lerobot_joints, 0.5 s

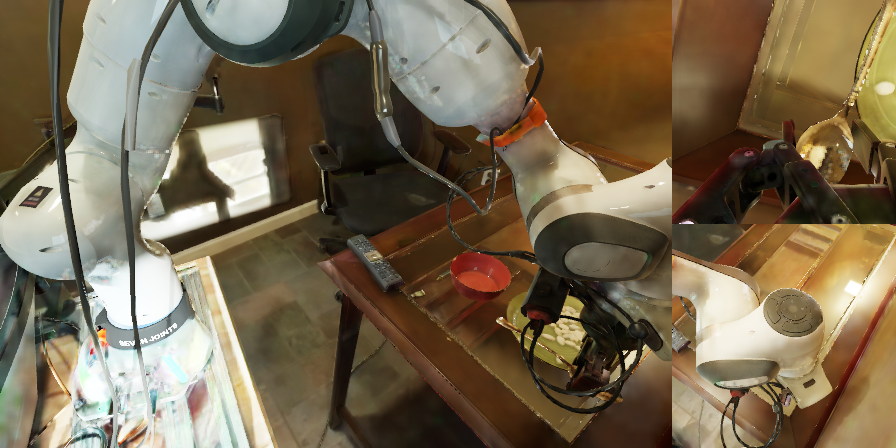R joints -26 35 -10 -102 9 138 25, 547 -373 60, 2 0 -100, 90 44 2, 42. Camera 100 -485 577, 34 73 -59, 89 -45 -3
{"j1.pos": -25.6, "j2.pos": 34.8, "j3.pos": -9.6, "j4.pos": -101.6, "j5.pos": 9.0, "j6.pos": 138.2, "j7.pos": 24.6, "grip.pos": 50}

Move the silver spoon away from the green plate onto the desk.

{"j1.pos": -25.9, "j2.pos": 33.1, "j3.pos": -9.6, "j4.pos": -103.5, "j5.pos": 7.6, "j6.pos": 137.6, "j7.pos": 23.7, "grip.pos": 39}
